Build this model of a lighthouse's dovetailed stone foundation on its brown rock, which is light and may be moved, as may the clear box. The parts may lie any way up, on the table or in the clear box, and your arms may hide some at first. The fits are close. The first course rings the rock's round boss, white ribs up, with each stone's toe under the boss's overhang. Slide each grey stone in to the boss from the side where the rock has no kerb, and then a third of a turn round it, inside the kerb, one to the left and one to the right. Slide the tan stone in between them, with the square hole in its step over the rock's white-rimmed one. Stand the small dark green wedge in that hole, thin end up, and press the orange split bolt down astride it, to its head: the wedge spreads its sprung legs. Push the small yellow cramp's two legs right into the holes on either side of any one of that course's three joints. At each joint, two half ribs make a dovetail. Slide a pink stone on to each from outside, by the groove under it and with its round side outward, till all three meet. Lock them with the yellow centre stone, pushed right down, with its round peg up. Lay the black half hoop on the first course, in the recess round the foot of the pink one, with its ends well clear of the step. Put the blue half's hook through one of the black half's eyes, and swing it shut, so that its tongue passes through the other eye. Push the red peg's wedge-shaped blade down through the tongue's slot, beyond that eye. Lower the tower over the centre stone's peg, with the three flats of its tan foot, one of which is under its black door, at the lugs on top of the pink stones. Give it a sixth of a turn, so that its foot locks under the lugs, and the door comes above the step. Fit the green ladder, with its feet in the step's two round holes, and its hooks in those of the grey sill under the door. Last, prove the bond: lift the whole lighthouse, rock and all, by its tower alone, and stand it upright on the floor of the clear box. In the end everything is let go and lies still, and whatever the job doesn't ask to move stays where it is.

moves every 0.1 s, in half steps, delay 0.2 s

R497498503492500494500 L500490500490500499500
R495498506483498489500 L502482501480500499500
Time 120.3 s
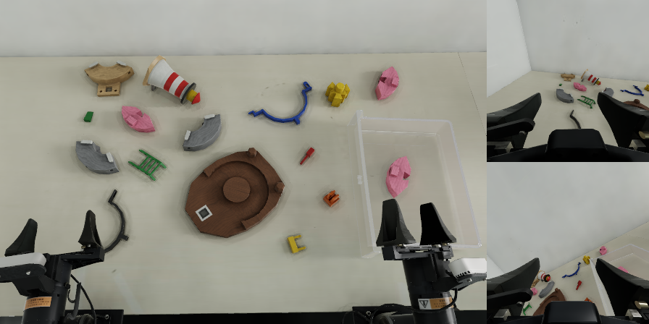C565 R570644299487488598583553517099 L421658298492516598599494510098

R491494511473496479500 L502466501469502500500
R490494512468496473500 L502456501460502500500
R490496512463494469500 L500454503456502499500
R492498512462494468500 L502458504453502499500
R492500509460492466500 L519464506457512501500
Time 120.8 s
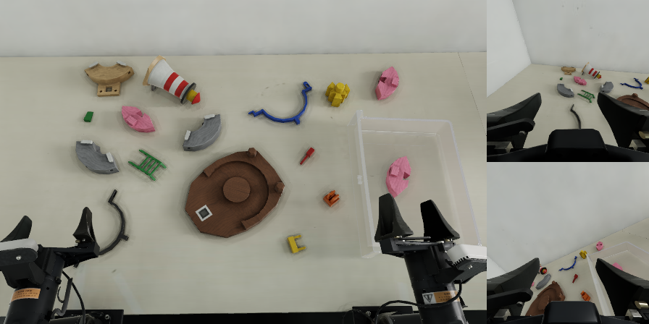C565 R568642301485506599588547511099 L421652298492537593599496510098

R496500507460492466500 L536468504460520500500
R493500505462490468500 L550472503465530501500
R493500502462486468500 L560474501469534502500
R486500498463482469500 L562478498472538505500
R481502497467478471500 L561478497475536505500
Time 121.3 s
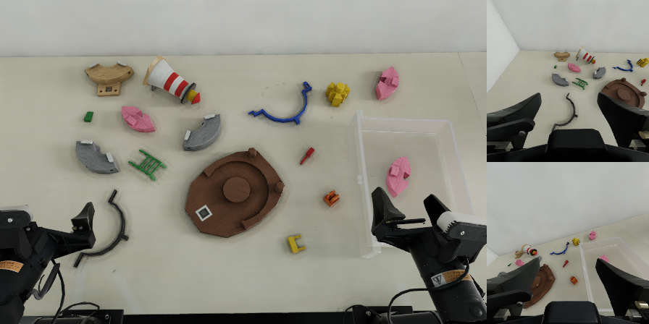C565 R566641302482536592595531506099 L428646298504561579600497497098

R487502497476484479500 L542484497483526504500
R487502497480484480500 L538486496485522505500
R485500495482482482500 L535486496485520505500
R484498494483482483500 L532484496483518504500
R490498497488486487500 L520486498487512502500
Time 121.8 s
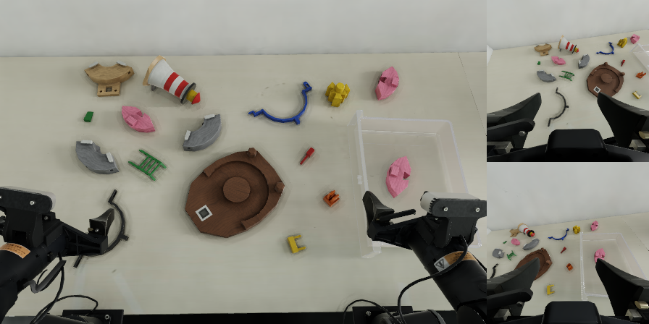C565 R563641302478555581597519514099 L438643296518571568597499476098

R487498494485486487500 L517488499487510502500
R484498494482484487500 L517488499487510502500
R482498493479482485500 L516486500486508504500
R487498491478480479500 L514488499490506502500
R488496490475478476500 L510492501494504500500
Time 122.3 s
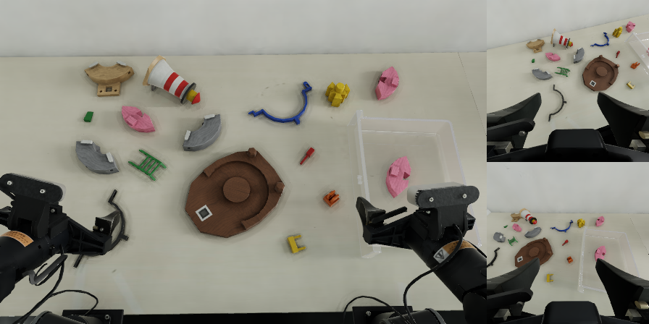C565 R560640301475565572597512522099 L440641296519578560596500471098

R497496492475482476500 L504496501
R502496494477486478500 L503496503
R504498495486492485500 L503496503
R504500498492496491500 L503496503
R504500501497498495500 L502496501
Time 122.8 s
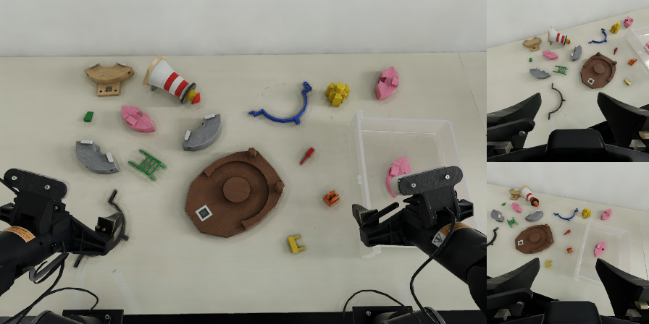C565 R558639299476578558595505532099 L441640296520579558595499469098

R503500503 L502498501
R503500503
hold
R503500503
hold
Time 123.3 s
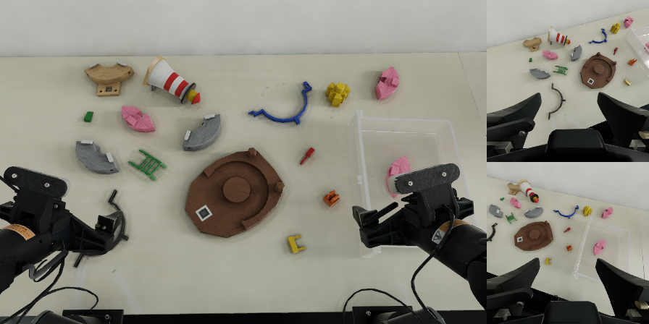C565 R558639299477579557594504533099 L441640296520579558595499469098

hold
hold
hold
L525494511498506499500
L547488522497512495500
L561496536491508495500
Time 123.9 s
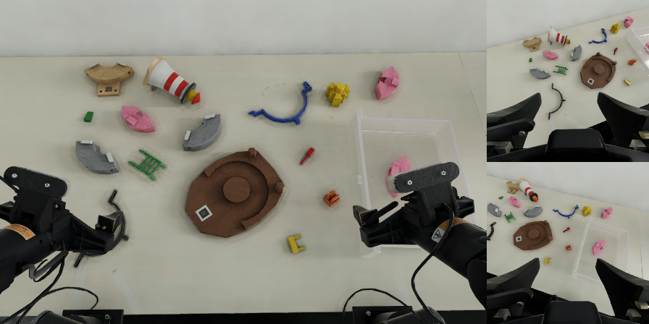C565 R558639299477579556594503533099 L443640296521579557594499467098

L565506547488502495500
L564512552488498495500
L561518552490496497493
L561524552488494498493
L561528549488494498500
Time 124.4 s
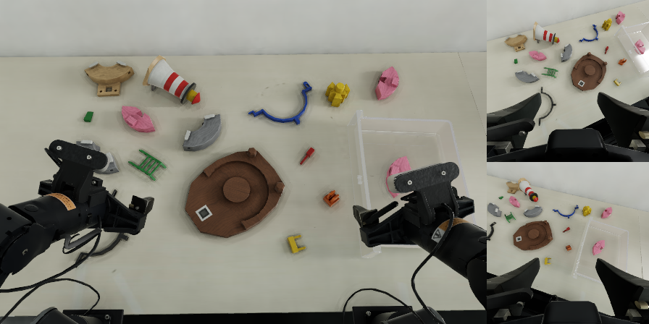C565 R558639299477579556594503533099 L457642305525585547593492465094

L560534546490492499500
L560538543490492499500
L560538541492492501500
L560544538492492501494
L560548535492492503494
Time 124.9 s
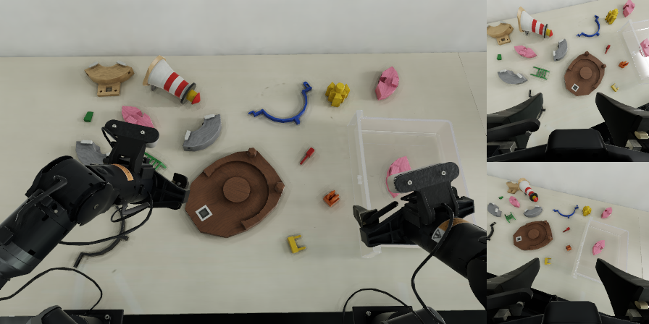C565 R558639299477579556594503533099 L469651313521590538595490470092

L558548531493492502500
L556552527493492502500
L555554525495494503500
L553554524495494503500
L551558520495494503500
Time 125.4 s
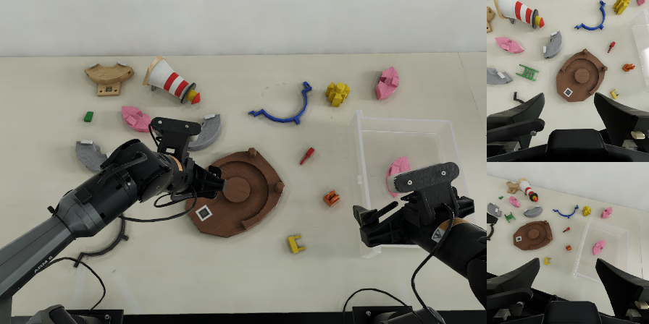C565 R558639299477579556594503533099 L481663318516593532597491475086

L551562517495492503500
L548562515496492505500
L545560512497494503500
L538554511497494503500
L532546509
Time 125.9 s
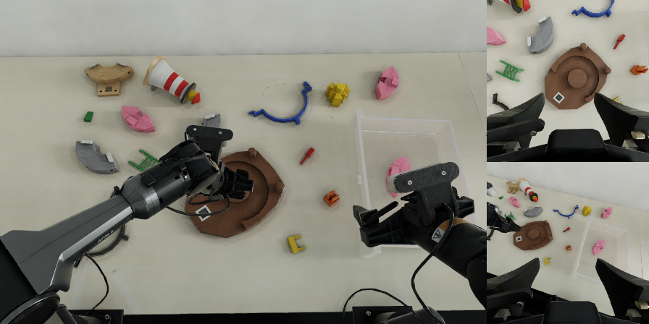C565 R558639299477579556594503533099 L491678321511596526598495480086

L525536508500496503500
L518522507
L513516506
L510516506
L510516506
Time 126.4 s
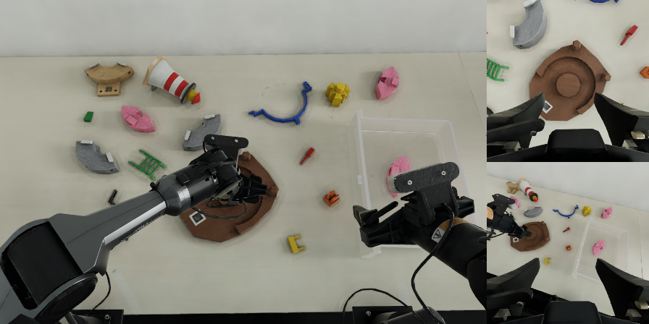C565 R558639299477579556594503533099 L496686321507597524599497483086

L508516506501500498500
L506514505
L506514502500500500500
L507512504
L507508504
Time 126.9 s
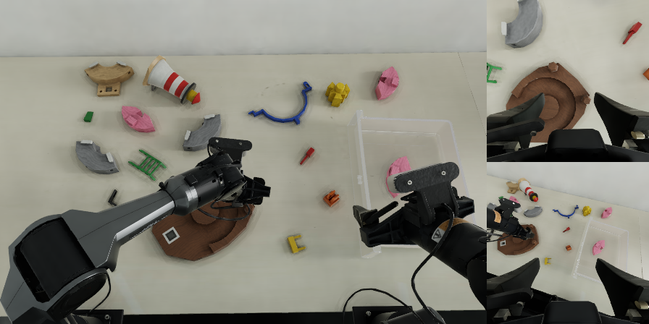C565 R558639299477579556594503533099 L497690322507597524599497483086

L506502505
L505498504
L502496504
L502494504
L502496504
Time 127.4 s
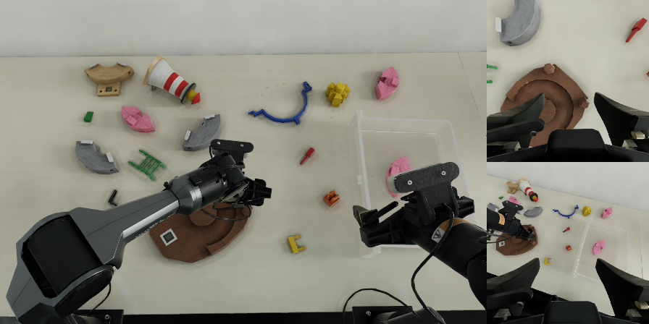C565 R558639299477579556594503533099 L497692322507597523599497484086

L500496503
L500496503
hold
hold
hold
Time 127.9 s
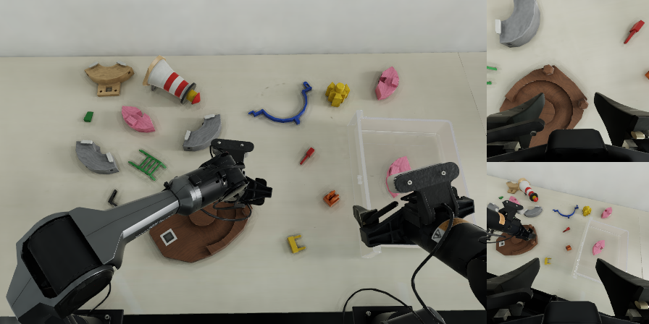C565 R558639299477579556594503533099 L498691322507597524599497483086

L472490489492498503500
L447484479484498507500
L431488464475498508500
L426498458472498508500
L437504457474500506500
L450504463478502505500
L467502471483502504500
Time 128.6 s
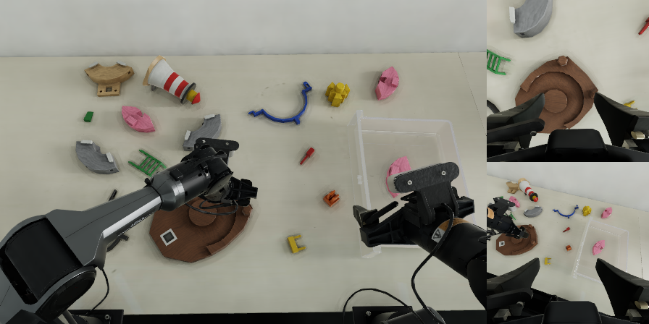C565 R558639299477579556594503533099 L487690318504599513599498485086

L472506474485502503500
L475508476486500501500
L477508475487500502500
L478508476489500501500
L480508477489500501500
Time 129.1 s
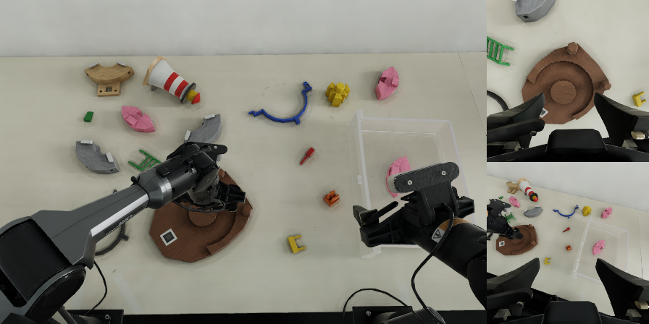C565 R558639299477579556594503533099 L483690315503600506599498484086

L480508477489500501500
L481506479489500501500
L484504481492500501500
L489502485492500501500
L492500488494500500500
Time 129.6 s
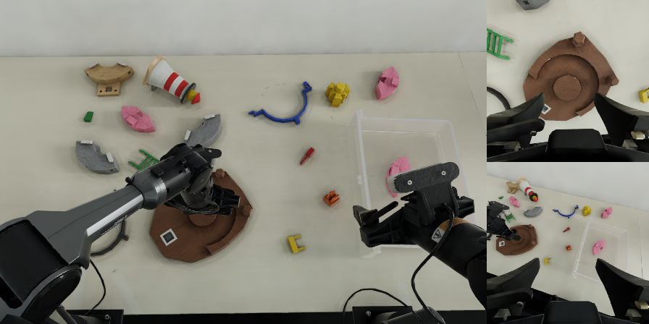C565 R558639299477579556594503533099 L480692313503600502599497484086

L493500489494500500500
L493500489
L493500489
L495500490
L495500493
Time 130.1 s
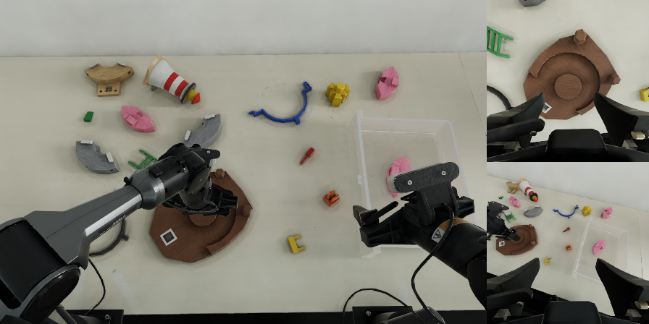C565 R558639299477579556594503533099 L480692312503600501599497484086

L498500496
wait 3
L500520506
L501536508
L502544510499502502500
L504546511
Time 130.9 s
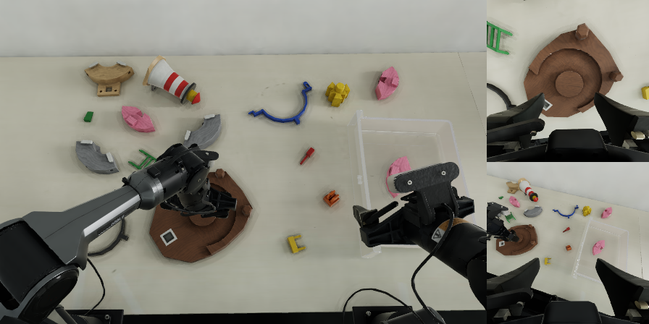C565 R558639299477579556594503533099 L479693311503600499599497484086

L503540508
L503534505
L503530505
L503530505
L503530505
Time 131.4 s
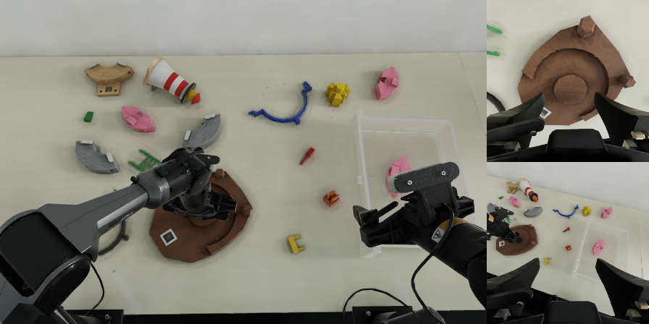C565 R558639299477579556594503533099 L479699312502600499599498484086

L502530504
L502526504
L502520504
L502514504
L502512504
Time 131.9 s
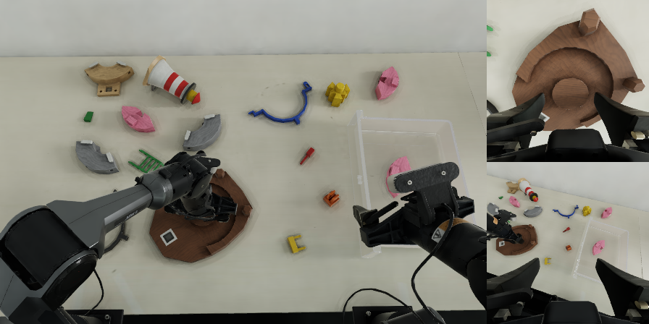C565 R558639299477579556594503533099 L479702312502600499599498484086

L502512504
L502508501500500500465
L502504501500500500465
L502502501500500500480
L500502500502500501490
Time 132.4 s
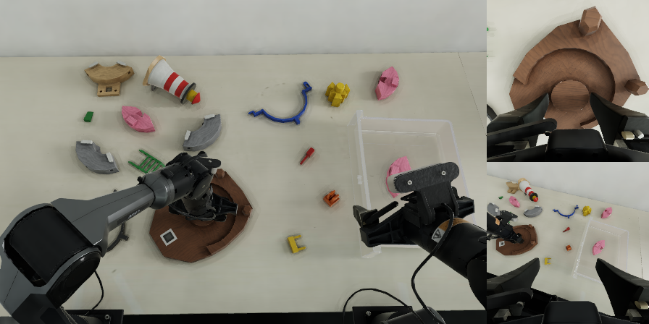C565 R558639299477579556594503533099 L479703312502600499599498484063

L500502500502500501489
L500502500500500500489
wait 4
L500484500
L500466500500502500490
L506460500500516500490
L511456499503528500490
L516454503504540498490
L520454504505546497490
L522456505505552497490
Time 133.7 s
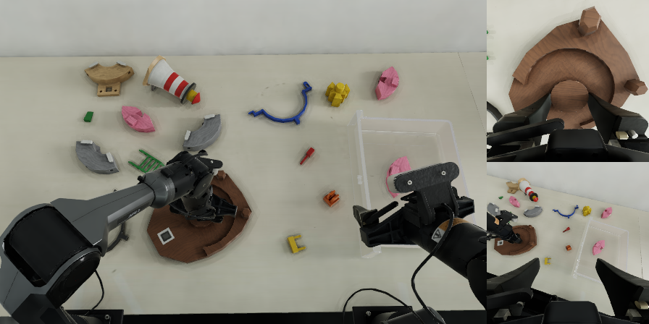C565 R558639299478579556594503533099 L479702311500600496596499474063

L520458507504552495490
L519458506504552495490
L519460506505552497490
L520462504505552497490
L521464503505552497490
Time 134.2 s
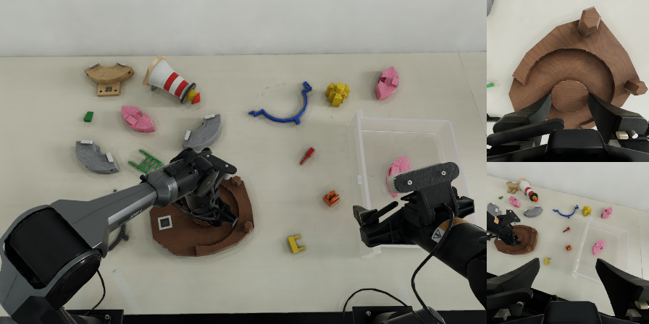C565 R558639299478579556594503533099 L481700310500600496581498442063

L520464504503552497490
L520466504503552497490
L520468504503550497490
L520472501504550498490
L518474500504552498490
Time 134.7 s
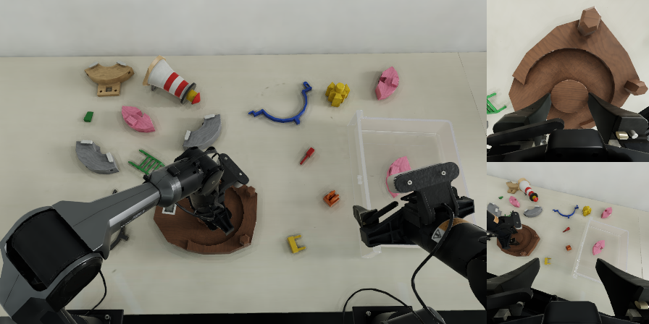C565 R558639299478579556594503533099 L484698310499600496556497417063

L518474500503552497490
L519474503501552498490
L519476503501552498490
L520476501501552498490
L518476500503552497490
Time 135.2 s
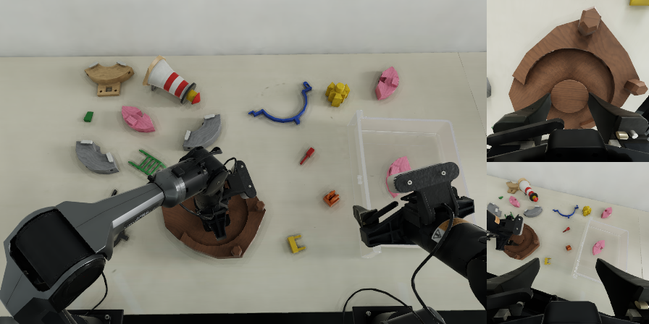C565 R558639299478579556594503533099 L486697309498600496521496402063

L520476498503550497490
L520476498503550497490
L521478500503550497490
L521478500503552497490
L520478498501552498490
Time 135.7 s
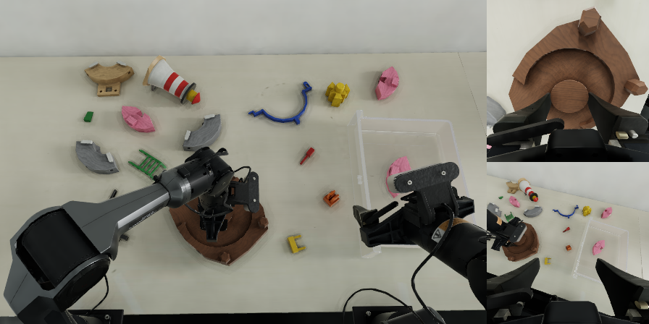C565 R558639299478579556594503533099 L487697308497600496490496401063

L520478498501552498490
L520480498503550497490
L521480500503550497490
L521482500503550497490
L523484501503550497490
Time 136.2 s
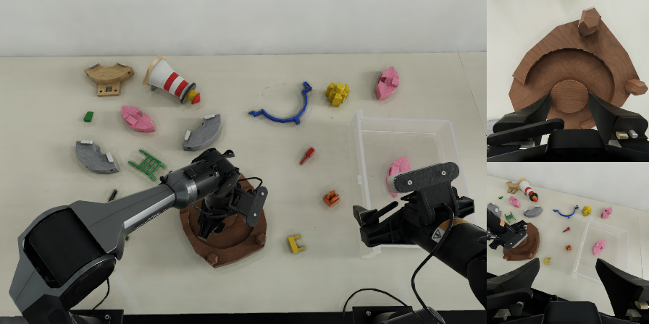C565 R558639299478579556594503533099 L488698307496600497456495410063

L521488500503546497490
L518490500503540497490
L517496501504526495490
L515500505504516495490
L512502505504508495490
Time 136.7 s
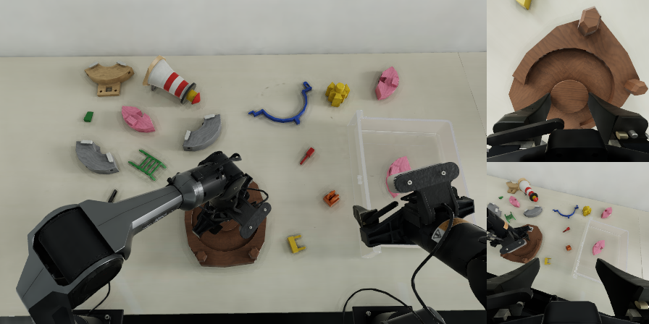C565 R558639299478579556594503533099 L489700306494600496432494427063

L509502502503504497490
L506498500
L506496500
L506496500
L506498500
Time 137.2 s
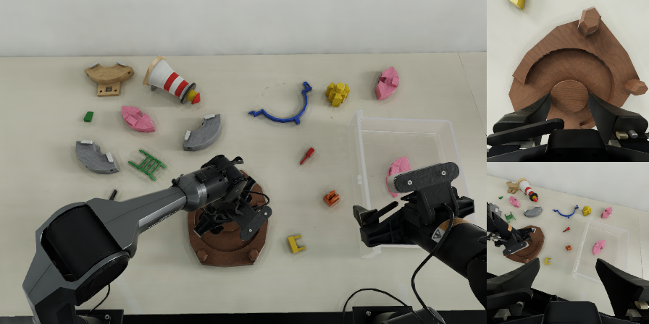C565 R558639299478579556594503533099 L490703307496600498431495428063

L504500498
L504500498
L503500497
L503498497
L503498497
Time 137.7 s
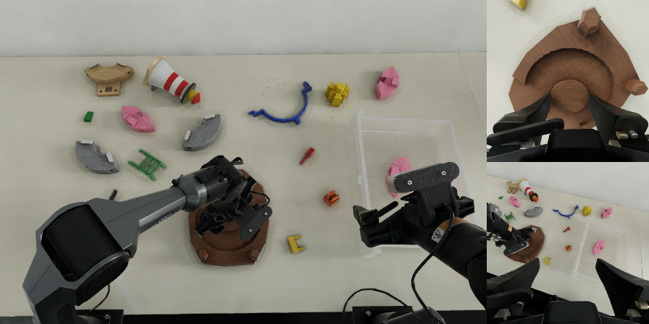C565 R558639299478579556594503533099 L491703307497600498430496428063

L503498497500502500514
L503498497500502500512
L501498496500502500507
L500496497
L498496499
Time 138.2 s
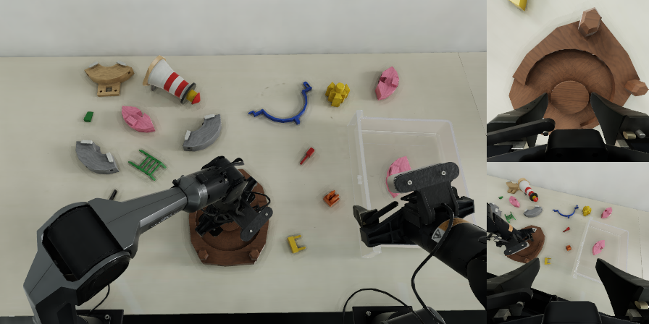C565 R558639299478579556594503533099 L491704307497600499430497429074

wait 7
L500478500
L500460500
L495454506500492500500
L490456515500484500500
L482466524500470500500
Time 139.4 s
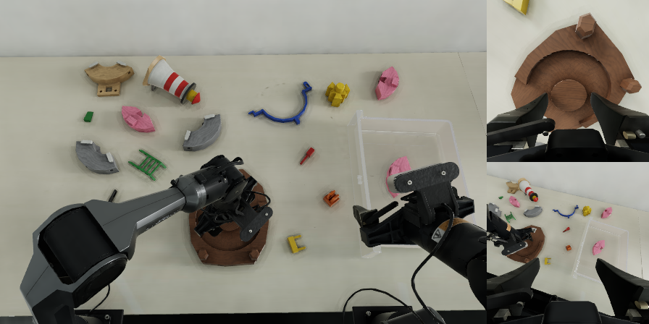C565 R558639299478579556594503533099 L491700307497600499430497429074

L473474532500458500500
L469480537501450498500
L468482538501448498500
L468484538501448498500
L466484537501448498500
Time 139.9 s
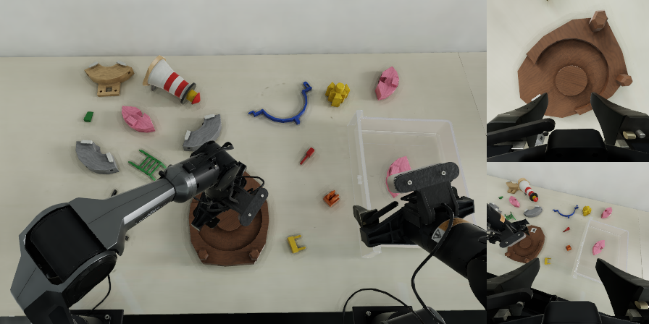C565 R558639299478579556594503533099 L487696312497600498449497414074

L467486535503448500500
L466486534503448500500
L464486535503448500500
L462486536503448500500
L462486536503448500500
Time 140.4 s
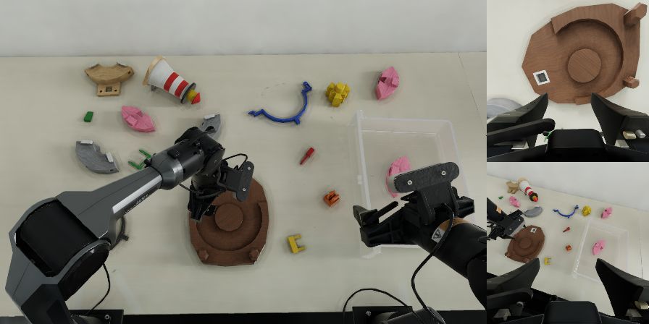C565 R558639299478579556594503533099 L481694318498600498482498402074

L461486533503448500500
L461486533503448497500
L460488532503448497500
L460488532504448498500
L460488532503448500500
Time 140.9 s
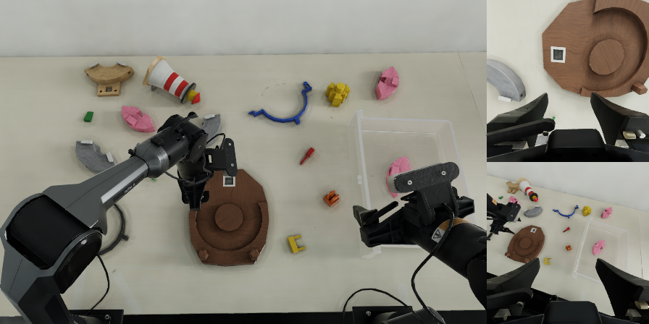C565 R558639299478579556594503533099 L474693324498600498516499401074

L460488532503448500500
L458488530503448500500
L457490529503448500500
L457492526503448500500
L457492526504448498500
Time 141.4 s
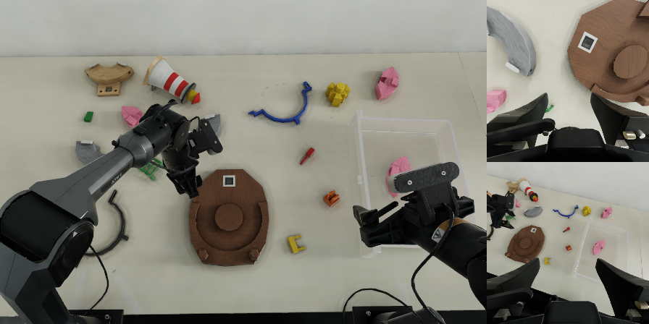C565 R558639299478579556594503533099 L467692330499600499549500413074

L455492525504448498500
L455490525504448498500
L455490525504448498500
L454492524504448498495
L454490524504448498495
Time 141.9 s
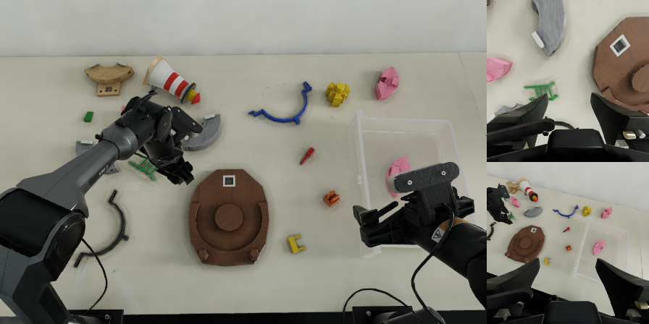C565 R558639299478579556594503533099 L458692335499600500578500438073

L452490525504448498500
L454490524504448498500
L452490522506448500500
L452492519503448500500
L450492518503448500500
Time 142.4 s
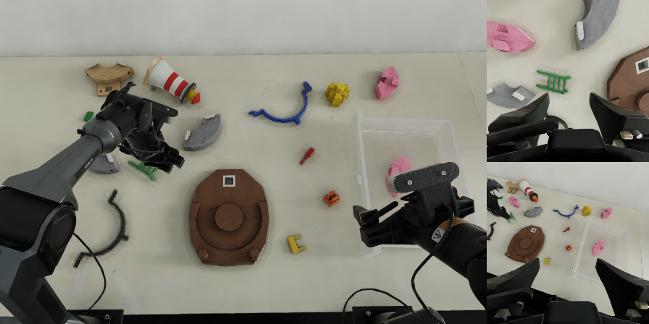C565 R558639299478579556594503533099 L450691339500600502594501465070

L450492518504448498500
L449496517506448500500
L449496517506448500500
L449496514503448500500
L449496514503448500500
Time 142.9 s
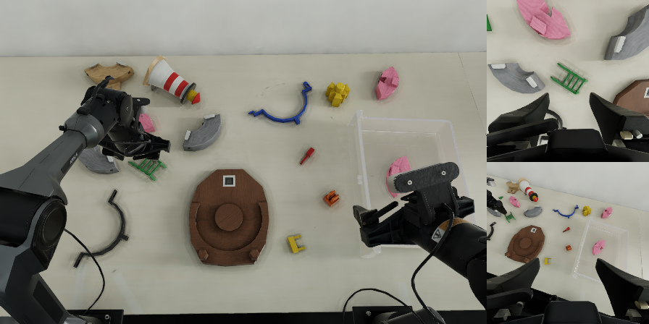C565 R558639299478579556594503533099 L441691342499600503600501499070

L450496512504448498500
L449498514506448500500
L448500511506448500500
L447500510503448500500
L447502510503448500500
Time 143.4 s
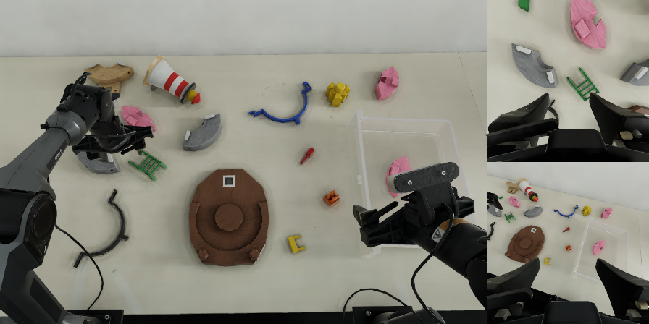C565 R558639299478579556594503533099 L431690345498600504594500534070

L445502509506448500500
L447506507504448501500
L448508506504450501500
L462508504503464500500
L468510504503470500500
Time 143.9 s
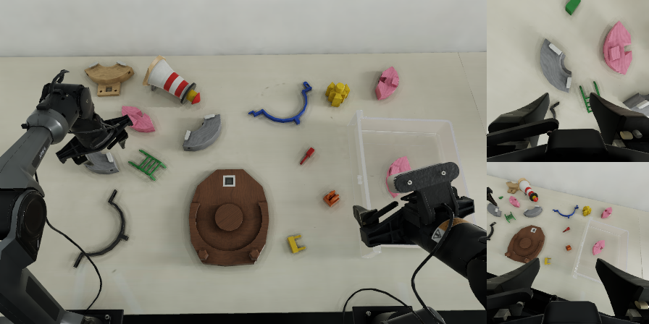C565 R558639299478579556594503533099 L420690346496600506577499564070

L469512502503472500500
L471512504503472500500
L473514501500476500500
L476516500500480500500
L477518502500482500500
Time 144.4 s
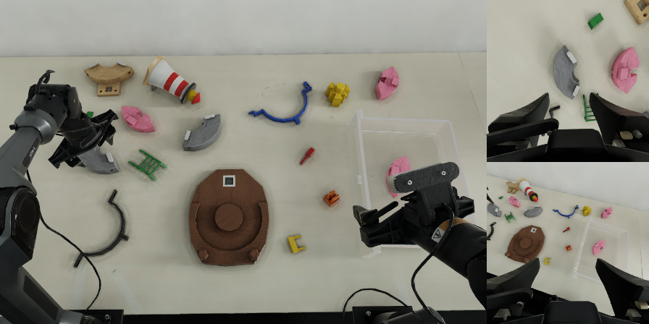C565 R558639299478579556594503533099 L414690346496600507563497577070

L477518502500482500500
L477518499500482500500
L483516499499486502500
L489514501499492502500
L492512501
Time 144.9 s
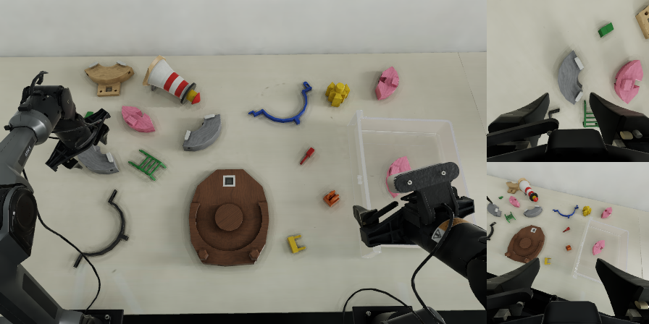C565 R558639299478579556594503533099 L411691346495600508556496582070

L494512500
L493510502
L493510502
L494508500
L496506499
L497502500
